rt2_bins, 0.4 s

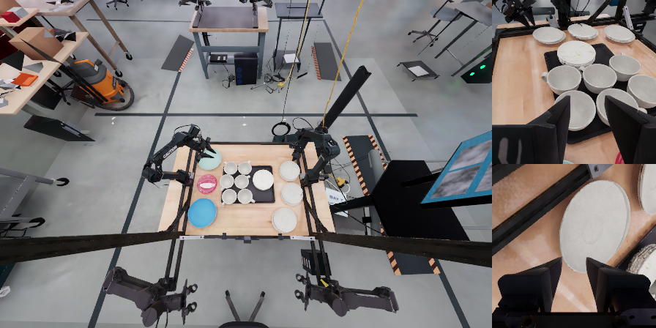R 183 -371 73, -46 26 -85, -73 44 53, 30. L 130 224 241, -27 -84 -47, -95 30 2, 32. Camera -301 4 1055, 41 0 -91, 0 -100 0

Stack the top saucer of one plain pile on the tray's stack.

0 126 119 128 129 128 128 159 128 128 128 128 128 128 153
